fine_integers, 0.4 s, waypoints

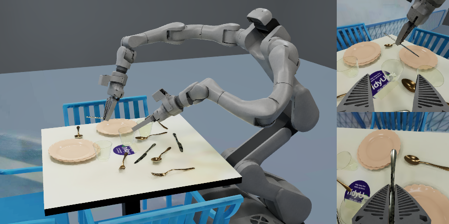R 716 -234 110, 39 23 -89, 21 -97 -15, 11. L 584 -71 119, 59 -57 -57, -69 -72 0, 119. Camera 1053 1629 822, -32 -88 -34, -94 34 0
71626,-23372,10953,-28648,-2596,-6262,1108,58405,-7051,11851,23389,-9334,12141,11949

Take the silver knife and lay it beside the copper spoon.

73698,-27279,9638,-27900,5583,-6737,0,58405,-7051,11851,23378,-9347,12162,11997
